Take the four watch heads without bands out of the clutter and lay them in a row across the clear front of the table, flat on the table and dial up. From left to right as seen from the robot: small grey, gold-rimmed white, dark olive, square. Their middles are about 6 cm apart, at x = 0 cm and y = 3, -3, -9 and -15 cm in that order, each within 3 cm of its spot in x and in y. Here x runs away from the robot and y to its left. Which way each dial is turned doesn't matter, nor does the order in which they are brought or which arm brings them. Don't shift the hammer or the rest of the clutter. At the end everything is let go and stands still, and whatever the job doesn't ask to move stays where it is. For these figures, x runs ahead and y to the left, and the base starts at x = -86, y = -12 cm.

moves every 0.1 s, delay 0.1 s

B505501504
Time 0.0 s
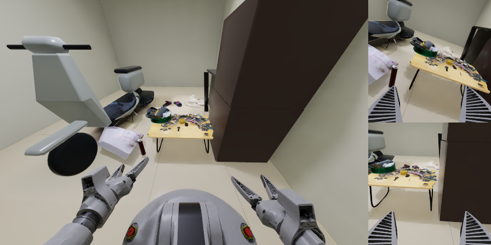C533 R572613315496537593600498505119e555543162 L444611331502534594594468509119e460567168 E500533

B510502509
B515503512
B519503514
B520504515
B521505515
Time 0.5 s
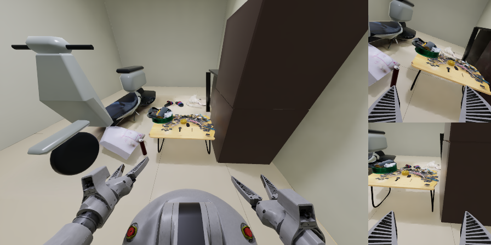C533 R568615313497537593600498504119e550545160 L440612330503534594594468509120e455569167 E500533

B521505515
B522505515
B522505515
B522505515
B522505515
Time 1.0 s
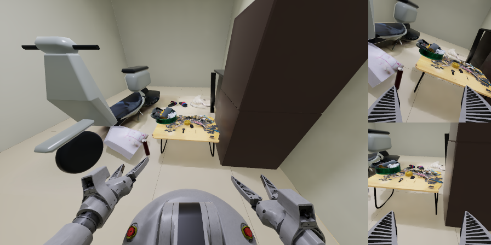C533 R572613314497537593600498504119e554543161 L444610331502535594594468509120e459567168 E500533

B522505515
B522505515
B522505515
B522505515
B522505515
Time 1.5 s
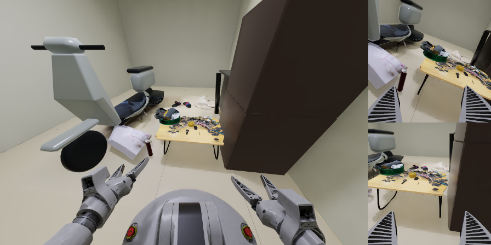C533 R571613318498537593600498503119e552542165 L444610336503534594595468508120e457566173 E500533

B522505515
B522505515
B522505515
B522505515
B522505515
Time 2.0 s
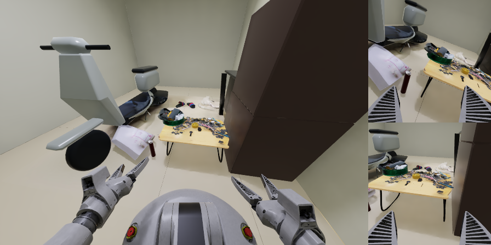C533 R570610315496537593600498505119e554540162 L443607331502534594594468510120e459563168 E500533

B522505515
B521505515
B521505515
B522505515
B522505515
